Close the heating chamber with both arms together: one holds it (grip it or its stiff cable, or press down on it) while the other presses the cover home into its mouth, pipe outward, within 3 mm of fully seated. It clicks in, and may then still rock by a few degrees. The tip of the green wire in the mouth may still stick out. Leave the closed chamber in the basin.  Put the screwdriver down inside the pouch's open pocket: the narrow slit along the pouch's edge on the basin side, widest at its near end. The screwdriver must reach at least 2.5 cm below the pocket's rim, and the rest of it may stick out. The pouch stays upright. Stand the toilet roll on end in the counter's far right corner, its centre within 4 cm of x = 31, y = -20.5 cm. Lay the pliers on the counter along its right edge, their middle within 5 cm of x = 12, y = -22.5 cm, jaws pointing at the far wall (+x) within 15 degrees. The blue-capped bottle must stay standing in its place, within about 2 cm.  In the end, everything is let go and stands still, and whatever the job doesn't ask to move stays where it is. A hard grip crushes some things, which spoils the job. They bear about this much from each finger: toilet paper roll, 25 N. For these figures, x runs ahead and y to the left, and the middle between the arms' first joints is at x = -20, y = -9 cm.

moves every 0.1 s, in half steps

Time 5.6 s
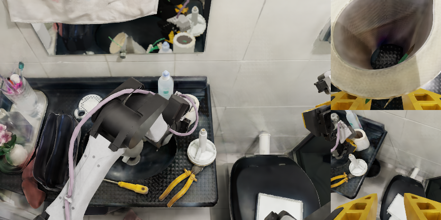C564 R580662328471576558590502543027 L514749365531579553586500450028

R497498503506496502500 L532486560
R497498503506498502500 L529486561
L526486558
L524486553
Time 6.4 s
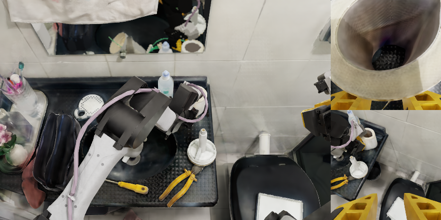C564 R580662329469574560590502544027 L520750374531579553586500450028

L513486538
L514486540
L514486540
L512486535
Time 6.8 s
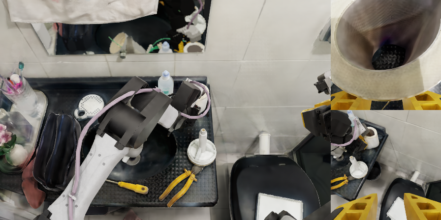C564 R580662329469574560590502544027 L522750377531579553586500450028

L508486529
L506486524
L504486521
L504486521
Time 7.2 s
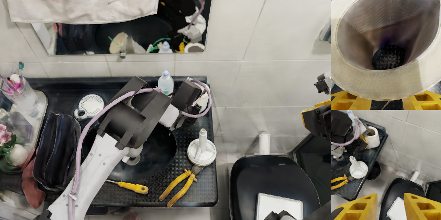C564 R580662329469574560590502544027 L523749378531578554586500450028

L503488519
L501492513
L497496507
hold
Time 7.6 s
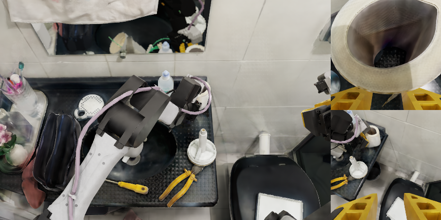C564 R580662329469574560590502544027 L523748380531577555586501450028

hold
hold
hold
L491482479
L479464461499502502500
